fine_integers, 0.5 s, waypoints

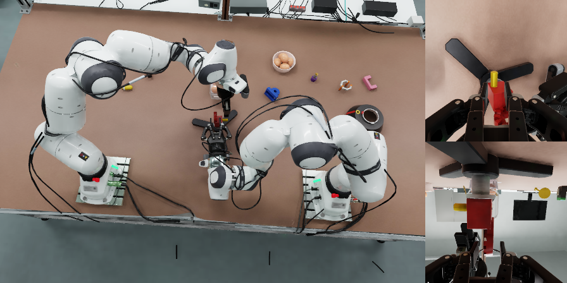R 237 18 141, 99 11 3, -11 99 -2, 38. L 286 -28 131, -30 -7 -95, -94 -12 31, 27. Camera -302 10 1276, 36 1 -93, 6 -100 1
23745,1797,14059,-975,15340,765,3752,28596,-2793,13096,21622,-18910,-2623,2718

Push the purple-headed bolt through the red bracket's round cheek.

21542,1300,14063,-795,15506,851,3856,28581,-2779,14414,21631,-18904,-2621,2708
